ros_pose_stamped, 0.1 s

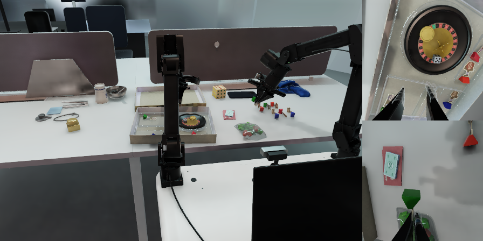R 327 -109 96, 25 33 -91, -17 -91 -38, 4. L 378 226 103, -19 -7 -98, -95 -26 20, 28. Camera -619 366 559, 87 -13 -48, -15 -99 0
right_pose: {position: {x: 0.3266, y: -0.1087, z: 0.0956}, orientation: {x: -0.971, y: 0.107, z: -0.108, w: 0.183}}
right_gripper: {position: 0.0044}
left_pose: {position: {x: 0.3783, y: 0.2265, z: 0.1032}, orientation: {x: 0.791, y: -0.603, z: -0.054, w: 0.086}}
left_gripper: {position: 0.0285}

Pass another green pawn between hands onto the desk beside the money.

right_pose: {position: {x: 0.3282, y: -0.1294, z: 0.0898}, orientation: {x: -0.984, y: 0.083, z: -0.076, w: 0.139}}
right_gripper: {position: 0.0000}
left_pose: {position: {x: 0.3865, y: 0.2640, z: 0.0976}, orientation: {x: 0.755, y: -0.648, z: -0.077, w: 0.058}}
left_gripper: {position: 0.0276}
